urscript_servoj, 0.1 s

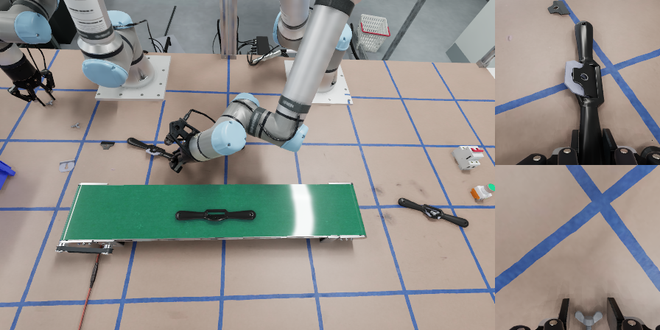R joints 1 -96 150 -145 -89 39, 138 -655 14, 1 1 -100, -79 62 0, 36. L joints -117 -125 -109 -32 48 85, 379 -172 15, -28 -61 -74, -91 41 1, 25. Camera 808 13 706, -50 7 -86, 3 100 6
servoj([0.0174, -1.6678, 2.6203, -2.5341, -1.5554, 0.6749]) # right
rq_move(150) # right
servoj([-2.0340, -2.1771, -1.8982, -0.5664, 0.8382, 1.4864]) # left
rq_move(183) # left

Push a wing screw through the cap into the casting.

servoj([0.0176, -1.6689, 2.6225, -2.5354, -1.5557, 0.6735]) # right
rq_move(161) # right
rq_move(255) # left
